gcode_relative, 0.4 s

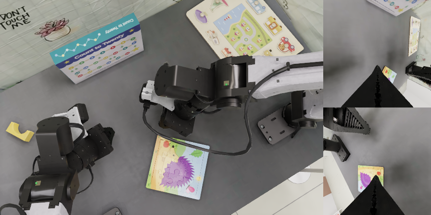R 145 10 106, -1 55 -84, 65 -63 -42, 0. L 198 131 84, 23 -60 -77, -10 -80 59, 0. Camera 66 62 801, 17 -10 -98, -50 -86 0

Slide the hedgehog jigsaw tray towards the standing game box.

T1 G91 G1 X-54.4 Y-4.0 Z19.1 A2.6 B2.6 C-8.5 S0.0
T2 G91 G1 X6.0 Y-30.7 Z15.2 A1.8 B-1.7 C-7.4 S0.2
